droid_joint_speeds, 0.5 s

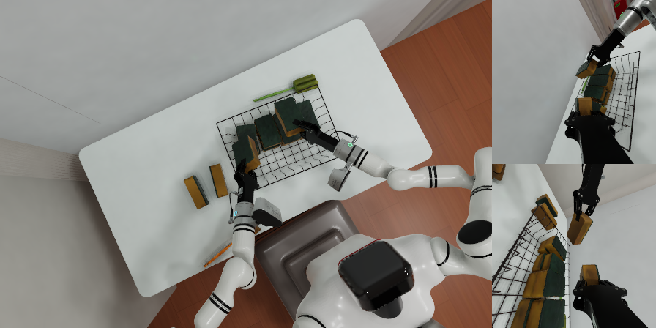R joints 15 85 -151 -104 -61 33 32, 433 -94 189, 84 46 -28, 35 -7 93, 26. L joints -19 -76 141 123 6 -40 -15, 399 99 206, 73 -45 -51, -67 -34 -66, 26. Camera 329 139 1225, 7 -4 -100, -49 -87 0

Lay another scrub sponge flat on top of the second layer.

[0.00, -0.02, 0.01, 0.00, -0.02, -0.02, 0.01, 0.68, -0.01, -0.39, 0.11, -0.34, 0.64, -0.05, 0.24, 0.70]
